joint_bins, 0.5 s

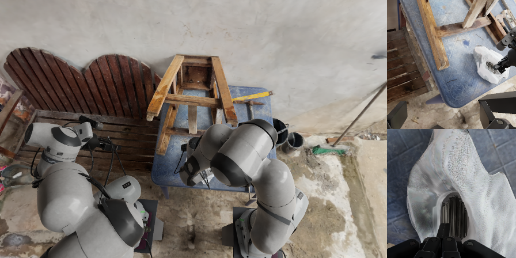R joints 50 28 -1 -147 14 174 18, 278 3 65, -3 -1 -100, 30 -95 0, 2. L joints 41 -43 1 -169 -35 113 81, 274 380 360, 28 -49 -83, -42 -83 35, 88. Camera -90 3 1292, 45 2 -89, 8 -100 2

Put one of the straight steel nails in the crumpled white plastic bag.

124 133 129 131 127 130 126 0 128 128 128 128 128 128 128 255
